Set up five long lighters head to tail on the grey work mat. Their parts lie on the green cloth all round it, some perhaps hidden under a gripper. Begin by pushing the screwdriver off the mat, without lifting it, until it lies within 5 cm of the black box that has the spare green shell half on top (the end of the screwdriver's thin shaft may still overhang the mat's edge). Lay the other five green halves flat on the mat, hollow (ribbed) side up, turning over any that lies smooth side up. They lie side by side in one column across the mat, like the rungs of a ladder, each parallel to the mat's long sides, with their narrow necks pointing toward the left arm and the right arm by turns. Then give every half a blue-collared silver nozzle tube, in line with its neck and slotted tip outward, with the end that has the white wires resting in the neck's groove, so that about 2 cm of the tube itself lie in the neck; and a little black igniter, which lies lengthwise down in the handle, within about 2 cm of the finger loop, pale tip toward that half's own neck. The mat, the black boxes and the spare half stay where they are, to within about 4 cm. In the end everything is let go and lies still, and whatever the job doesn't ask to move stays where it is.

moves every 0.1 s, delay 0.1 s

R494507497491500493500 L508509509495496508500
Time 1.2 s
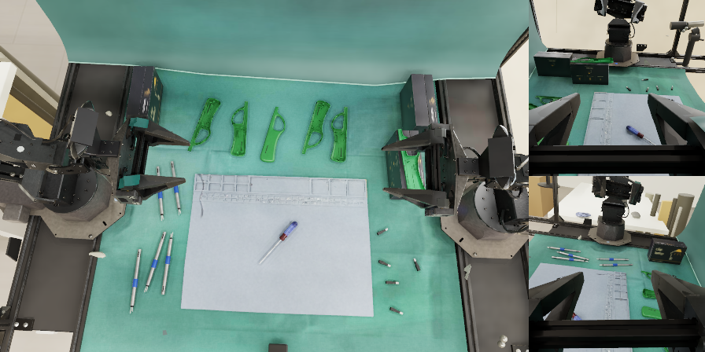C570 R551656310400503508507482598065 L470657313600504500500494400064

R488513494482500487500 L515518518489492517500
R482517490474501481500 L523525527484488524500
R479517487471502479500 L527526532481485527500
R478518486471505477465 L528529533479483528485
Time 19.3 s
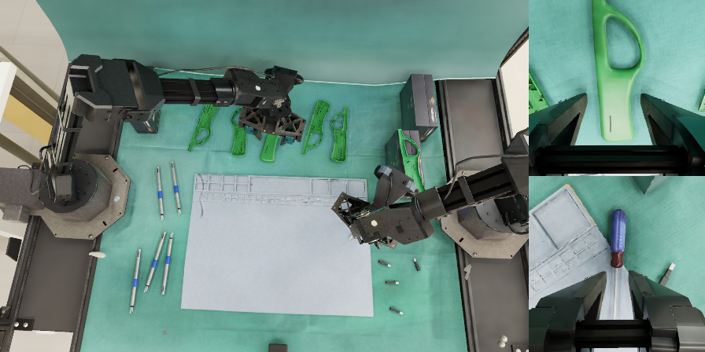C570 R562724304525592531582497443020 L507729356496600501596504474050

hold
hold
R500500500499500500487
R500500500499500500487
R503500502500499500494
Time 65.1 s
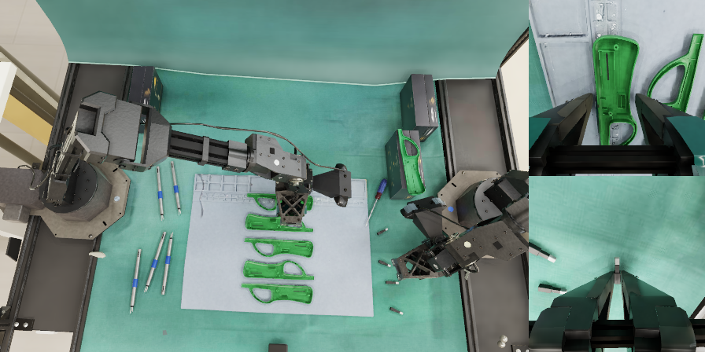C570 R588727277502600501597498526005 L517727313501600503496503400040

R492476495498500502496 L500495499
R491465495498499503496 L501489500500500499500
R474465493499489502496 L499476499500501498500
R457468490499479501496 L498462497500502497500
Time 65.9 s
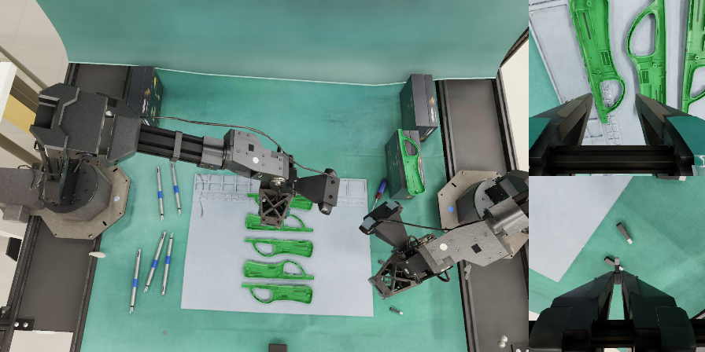C570 R568714273502600502578497563005 L507716308504600502476503403038

R426495487499466501496 L431491455498534496494
R425494487499466502496 L430493456498534496500
R424494487499466502496 L430494456497534497500
R425493487499466502496 L429495457497534497500
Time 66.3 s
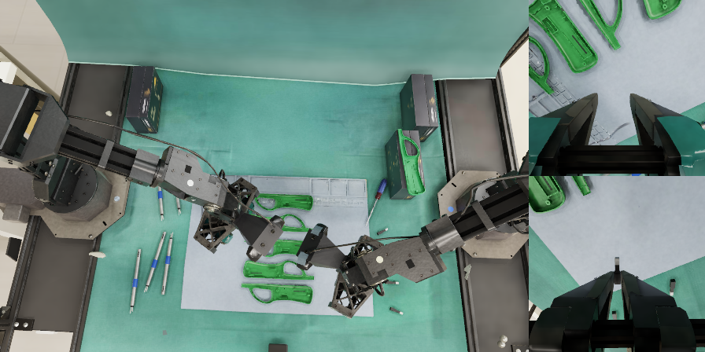C570 R543715269503600503541496591005 L482712292509600498437504422029

R433495489499472503496 L429496457497534497500
R441497491499479503496 L429497457497535498500
R454500493499488503496 L428498457497535500500
R463501495499494504496 L428498458496534500500
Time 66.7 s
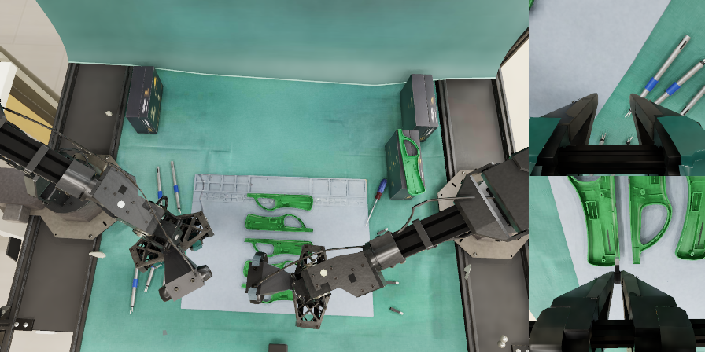C570 R522718265503600504508496600005 L456710277510599490410505457029

R473499496498497504496 L432502462497532501500
R479498497498499504496 L438505466497529501500
R483493500498500504496 L455513476498521501500
R487489501498501504496 L470519485499513501500
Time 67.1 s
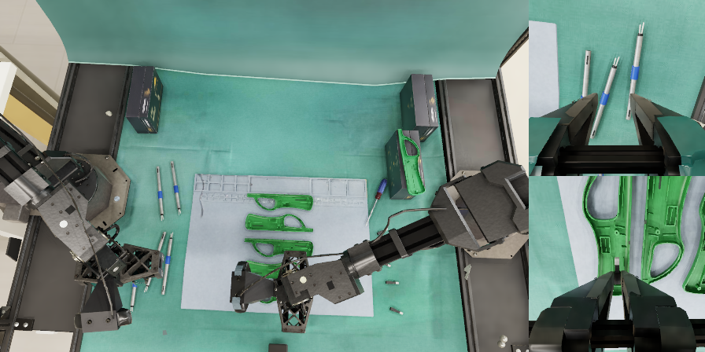C570 R516722263503600505504495600005 L433709265505598482400505494029

R489487502498501504496 L486520494500505501500
R489487502499501504496 L493520498
R489487502499501504496 L496515501
R490487501498501504496 L496510502
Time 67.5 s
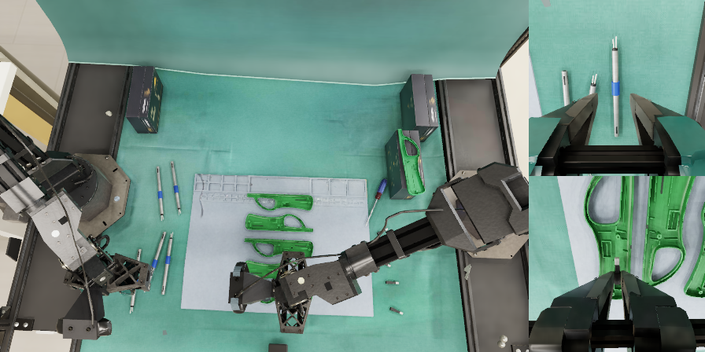C570 R515722263503600504503495600005 L428714262505598480400505502029

R493488502498501503496 L496506502
R494489502 L496506502
R495489500 L496506502
R498492498 L496505501
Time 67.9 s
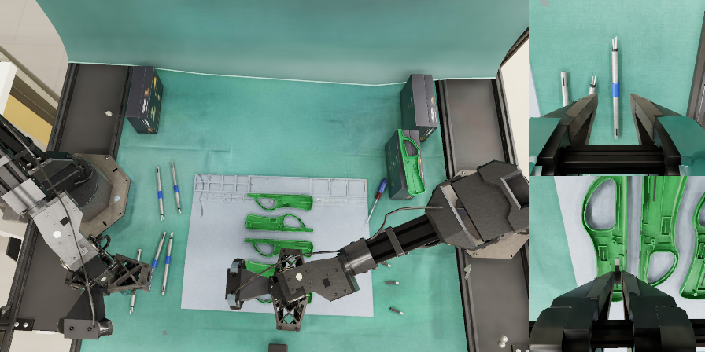C570 R513721264501600504505496600005 L428715262505598480400505502029

R500496498 L496504502
R499497499 L498503501
R500498499
hold
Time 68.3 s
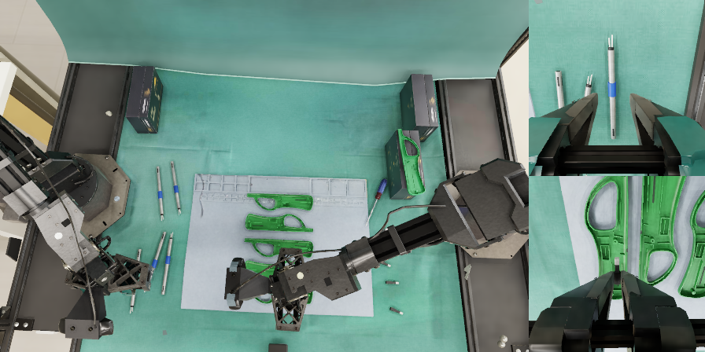C570 R513719264500600503505497600005 L427716262503598482400504502029

hold
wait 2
R500502500 L501505502500500500495
R498504499 L502509504500500500495
R497508499 L504516505
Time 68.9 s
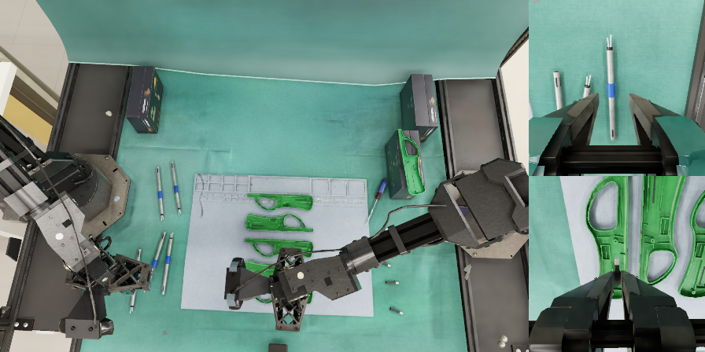C570 R513719264500600503505497600005 L427717263503598482400504503026

R495512498 L504521506
R495515498 L504522505
R496519498 L503520503
R498518499 L503516502
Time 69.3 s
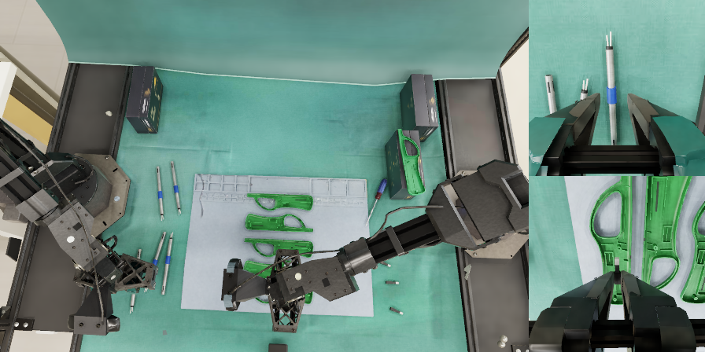C570 R511720263498600502505498600005 L427724264503598482400504503025

R500516499 L502512502
R500513500 L502506502
R502512500 L502503502
R502512501 L501502502
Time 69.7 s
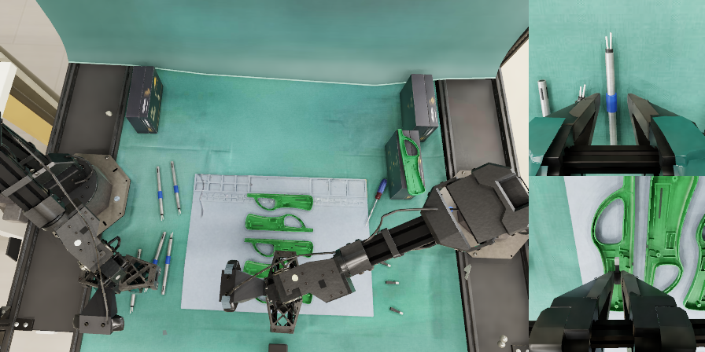C570 R510721263498600502505498600005 L427728264503598482400504503025

R502511500 L502501502
R502511501 L502500502
R502508500 L502500502
R501505501
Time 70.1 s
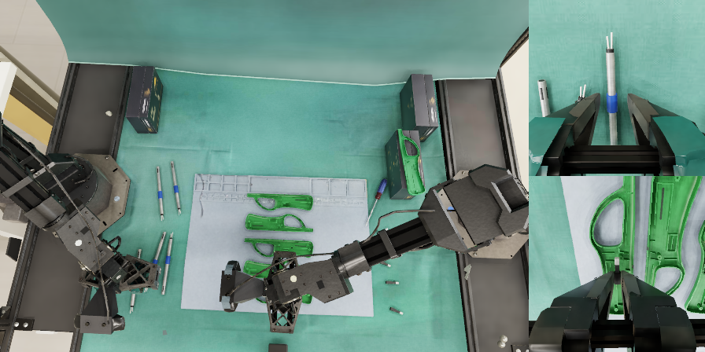C570 R510723263499600503505497600005 L428728264503598482400504503025

hold
hold
hold
hold
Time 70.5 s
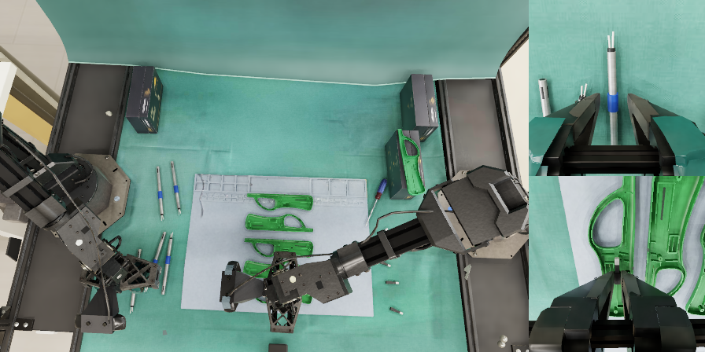C570 R510724263500600503505497600005 L428728264503598482400504502025

hold
R500502500 L500500500501499500476
R500504499 L500500500501499500476
R499504500 L499500500501500500489
R500503500 L500500500500500500493
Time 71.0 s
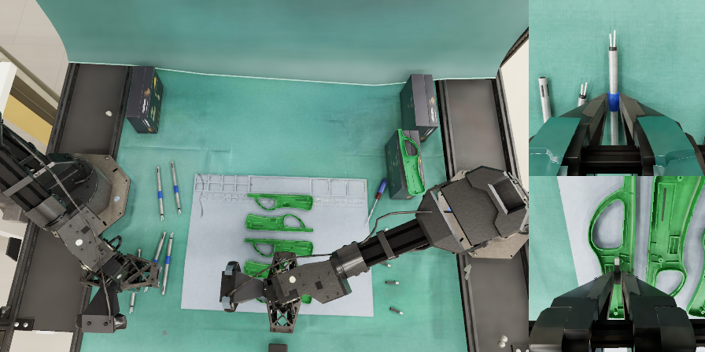C570 R510725263500600503505497600005 L428728264503598482400504501009

R499500500500499501514 L502494496499501499493
R499500500500499500507 L505488493498500498493
L506475493497499498493
L506465493497498498493
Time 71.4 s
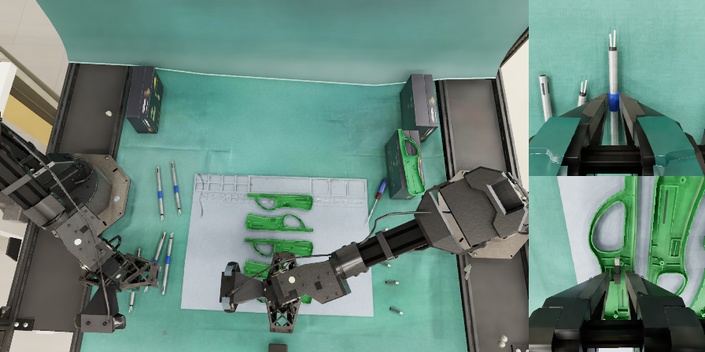C570 R510725263500600503504497600013 L428726264504598482400504502009

R499494500500500501500 L515465495498488498493
R498488500 L525470496499478499493
R501475501 L534479497499470499493
R502464502 L537485497498466499493
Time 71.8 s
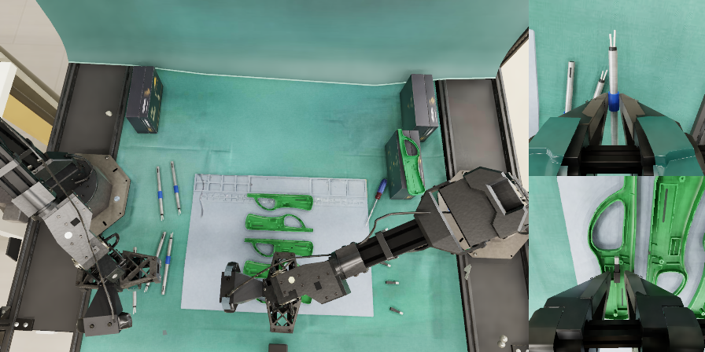C570 R510725263501600503504497600012 L433717264507598483402504483009

R520461513499494503500 L538492498498465499493
R538463525499489503500 L539495498499465498493
R555475535499486502513 L540497498499464498493
R563486543500485500513 L540497497499464498493
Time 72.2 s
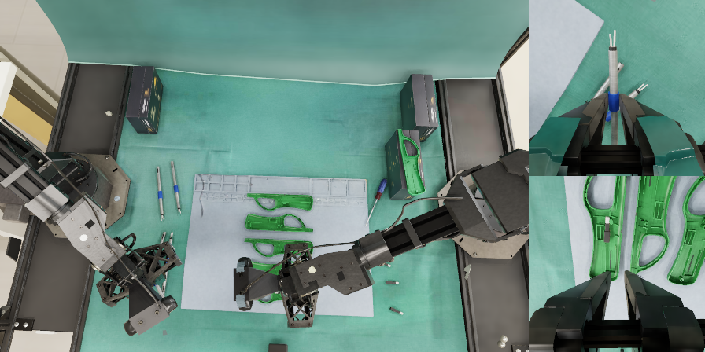C570 R519714267499600503494497600014 L446715264513598488419504441009

R566493546500485500507 L541497497498465498493
R568496545500485499500 L541498498499465498493
R568496544500485499500 L542499498499464498493
R569498544501485499500 L542499497499465498493
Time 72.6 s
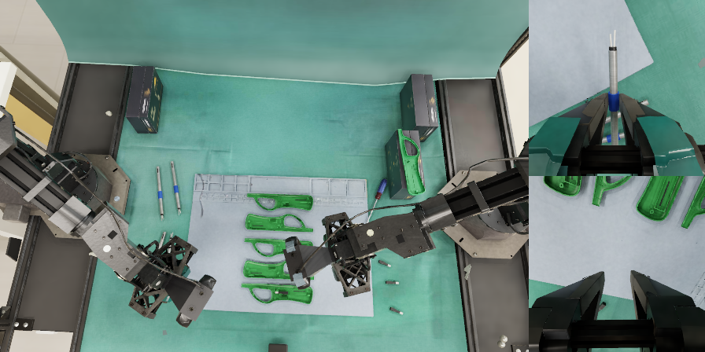C570 R541710281497600502473497596024 L460716265517598495455503411009

R563502540500487499500 L539501495499470498493
R558508536501488498500 L536502495499475498493
R542516526501492498500 L530505492499484497493
R529521517501495498500 L525507491500491498493
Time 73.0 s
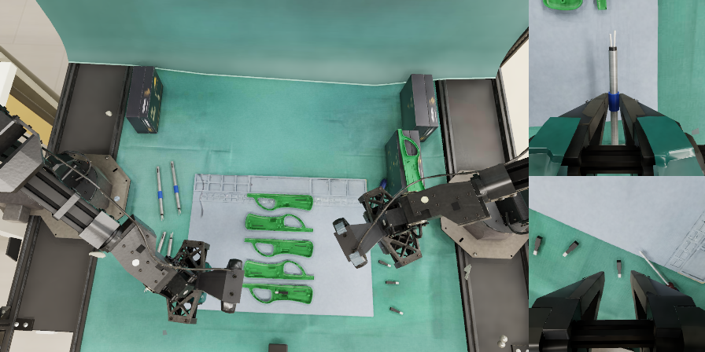C570 R561710292496600502457496590024 L472719264518598502490504401009

R517522510500498498500 L520506490499497498493
R510520505 L517505490
R508515503500501497500 L512501493
R508512502501501496500 L509497495499499497493
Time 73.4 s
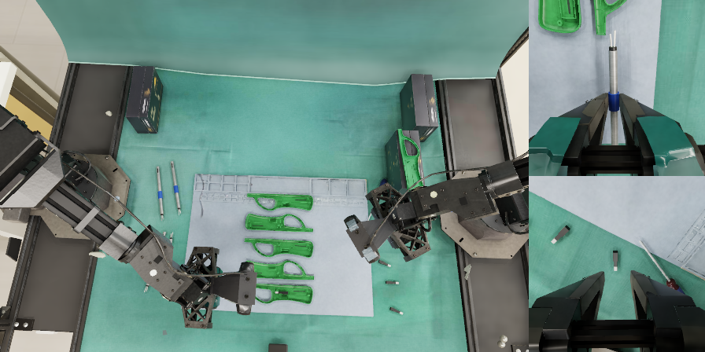C570 R564714295494600502454496588024 L476723263518598503495504400009

R508509503501501496500 L506494496
R508508502501501496500 L506493495499500497493
R508508502501500496500 L505493495
R508508502501501496500 L505493495
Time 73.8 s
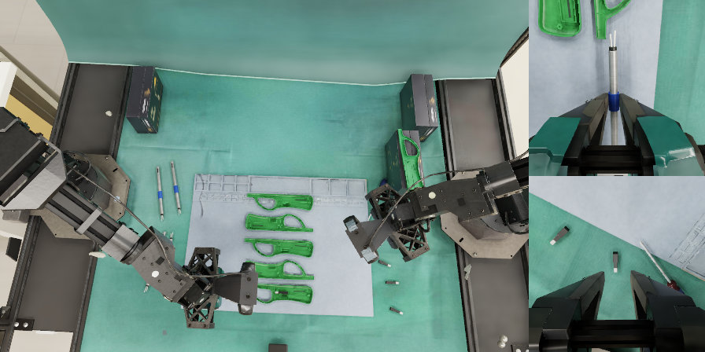C570 R565715295495600502453496588024 L477723263518598504496504400009

R506505502 L503495496
R504504501 L503496497
R503502501 L502496497
R502501500 L501497498
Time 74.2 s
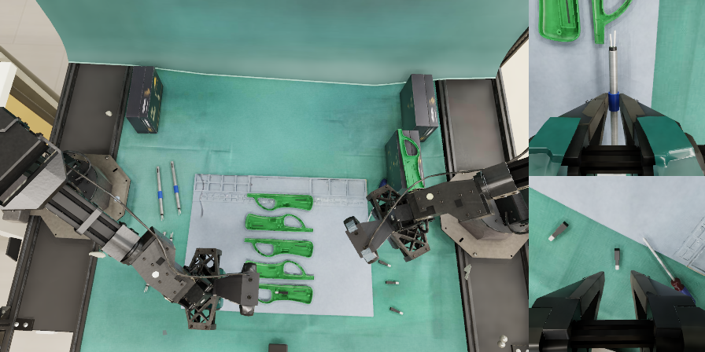C570 R566717295498600503454497589024 L478722262520598503497504400009

L500498498
L500498498
L500498499
hold
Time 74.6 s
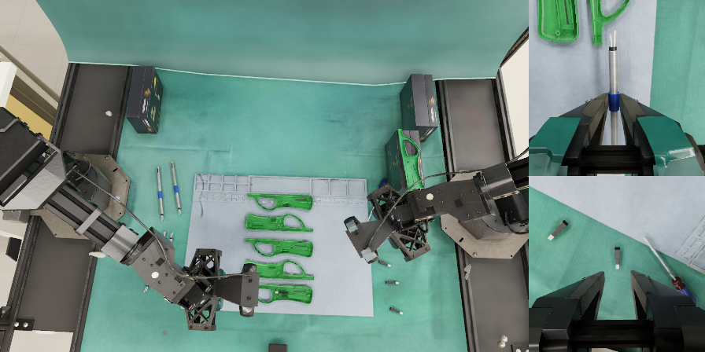C570 R567717295498600503454497589024 L478722262520598503496504400009

hold
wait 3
R499504500 L504502506
R499508500500501500500 L508502510
R499514499 L511505513
